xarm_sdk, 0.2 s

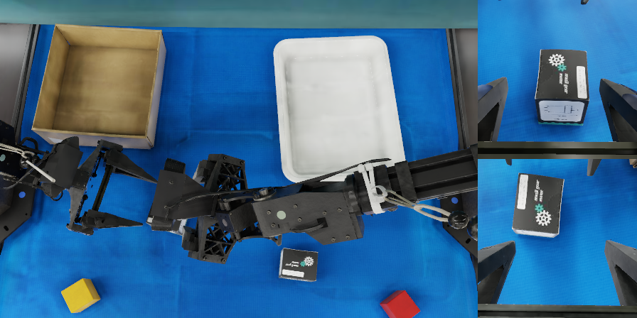R -29 66 115, 20 54 -82, 98 -16 13, 70. L -18 155 83, -21 -92 -34, -98 22 1, 70. Camera -164 -16 801, 30 2 -95, 3 -100 -1
right.set_servo_cartesian([-28.9, 66.1, 114.7, 171.0, -34.3, 85.6])
right.set_gripper_position(847)
left.set_servo_cartesian([-18.4, 155.1, 82.5, 179.0, -70.1, -101.9])
left.set_gripper_position(850)

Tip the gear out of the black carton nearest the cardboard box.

right.set_servo_cartesian([-33.8, 86.0, 120.2, 168.6, -35.1, 85.4])
left.set_servo_cartesian([-17.3, 159.0, 81.0, 179.3, -70.3, -102.3])
